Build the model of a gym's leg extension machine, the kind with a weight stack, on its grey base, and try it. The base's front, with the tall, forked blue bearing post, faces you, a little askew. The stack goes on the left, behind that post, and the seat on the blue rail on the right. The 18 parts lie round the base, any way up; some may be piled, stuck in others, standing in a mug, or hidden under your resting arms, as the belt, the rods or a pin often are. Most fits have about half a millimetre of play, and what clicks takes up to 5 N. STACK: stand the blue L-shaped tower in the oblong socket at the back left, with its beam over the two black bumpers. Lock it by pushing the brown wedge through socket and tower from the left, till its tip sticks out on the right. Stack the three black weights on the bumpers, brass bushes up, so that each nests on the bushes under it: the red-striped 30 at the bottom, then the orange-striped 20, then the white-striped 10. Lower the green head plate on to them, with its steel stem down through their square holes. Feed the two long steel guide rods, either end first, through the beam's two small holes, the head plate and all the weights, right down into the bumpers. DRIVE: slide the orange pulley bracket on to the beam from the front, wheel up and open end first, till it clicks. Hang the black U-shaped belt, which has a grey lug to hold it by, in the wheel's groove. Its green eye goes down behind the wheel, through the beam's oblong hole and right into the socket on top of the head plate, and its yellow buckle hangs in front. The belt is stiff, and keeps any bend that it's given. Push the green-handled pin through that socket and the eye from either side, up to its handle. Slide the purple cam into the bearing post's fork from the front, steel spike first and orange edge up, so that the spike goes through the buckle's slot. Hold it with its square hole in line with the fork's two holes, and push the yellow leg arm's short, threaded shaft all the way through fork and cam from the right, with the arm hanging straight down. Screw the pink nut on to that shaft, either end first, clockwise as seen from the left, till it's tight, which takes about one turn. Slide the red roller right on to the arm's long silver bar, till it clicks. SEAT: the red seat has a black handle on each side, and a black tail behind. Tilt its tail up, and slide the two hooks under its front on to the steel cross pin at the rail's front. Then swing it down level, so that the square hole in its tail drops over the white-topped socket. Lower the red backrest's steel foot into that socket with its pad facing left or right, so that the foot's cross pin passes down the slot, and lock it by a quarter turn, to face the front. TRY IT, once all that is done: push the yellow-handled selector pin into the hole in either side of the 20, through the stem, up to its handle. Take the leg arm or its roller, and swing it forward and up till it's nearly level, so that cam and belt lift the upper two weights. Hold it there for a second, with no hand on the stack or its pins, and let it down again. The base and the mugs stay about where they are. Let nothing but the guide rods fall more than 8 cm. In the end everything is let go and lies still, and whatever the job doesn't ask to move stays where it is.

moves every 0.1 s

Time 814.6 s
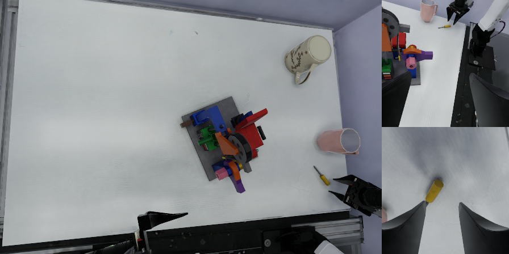C575 R664666221514599499450506413042 L523607211597495523522481404077

R496493507512523516500
R496493506513523516500
R497492506513522516500
R498491506514521515500
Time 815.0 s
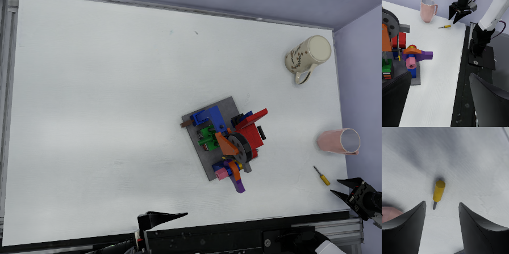C575 R666666220504600505431506428042 L523607211597495523522481404077

R497491507512517513500
R496491508511514511500
R495492509509508508500
R495493508507505507500
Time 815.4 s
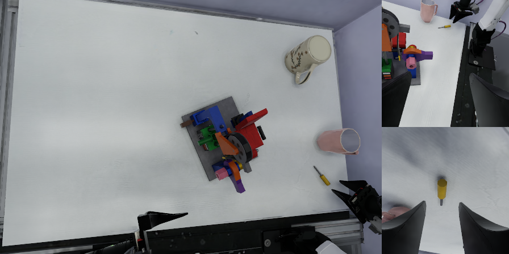C575 R666665220499600510422505438042 L523607211597495523522481404077

R495494507506502505500
R495494507506502505500
R495494506505501504500
R496495506505501504500
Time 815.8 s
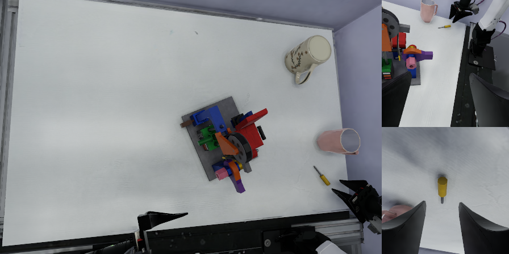C575 R666665221497599511421505439042 L523607211597495523522481404077

R496495505504501503500
R497496504503500502500
R498498502
hold
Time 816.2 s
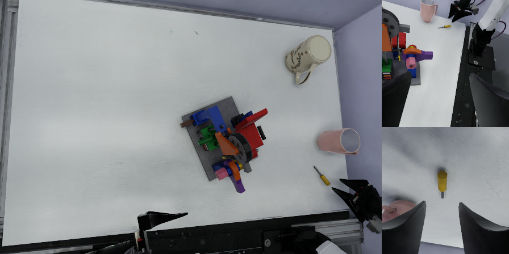C575 R665664222495599514421504439042 L523607211597495523522481404077

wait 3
R500507500500500500500
R500514501
R500519502
R498523502
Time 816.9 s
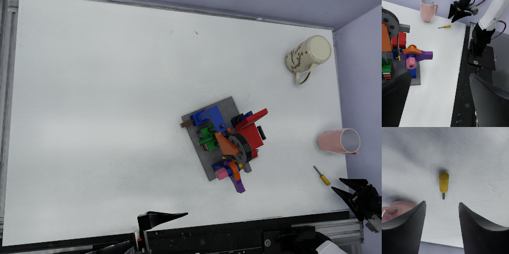C575 R665665222494599515421504439042 L523607211597495523522481404077

R496523502
R497520502
R497518502
R497518502
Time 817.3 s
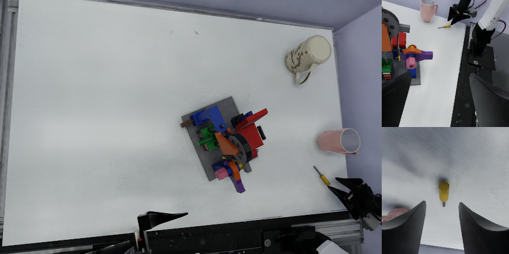C575 R666669222494599515420504440042 L523607211597495523522481404077

R496517502
R495517502
R495517502
R494515501
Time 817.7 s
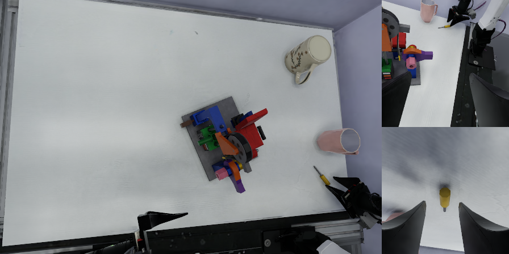C575 R666671223495599515420505440042 L523607211597495523522481404077

R494513501
R494510501
R494509500
R494509500
